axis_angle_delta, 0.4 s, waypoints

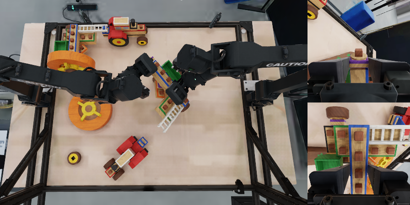R 1 -93 191, -10 53 -84, -71 55 44, 31. L 83 -1 226, 70 -57 -43, 6 -55 83, 31. Camera -172 -22 805, 20 0 -98, -1 -100 0

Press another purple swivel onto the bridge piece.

right position: 0.2 0.2 0.4; rotation: 0.90 -0.17 -0.39 1.1; gripper: 0.0
left position: -0.5 -0.2 -0.3; rotation: -0.71 0.67 0.24 2.4; gripper: 0.0
